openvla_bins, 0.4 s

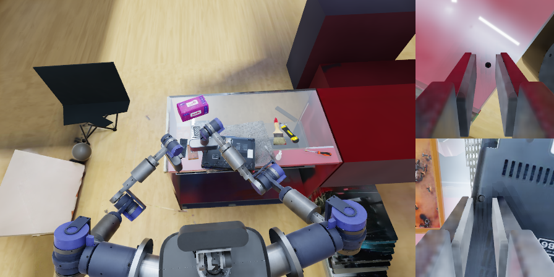R -18 72 1475, 0 31 95, 100 -9 3, 13. L -189 166 1461, 3 53 85, 56 69 -45, 13. Camera 1342, -2 -53 -85

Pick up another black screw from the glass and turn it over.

128 128 128 128 128 128 36 130 129 127 128 127 129 0
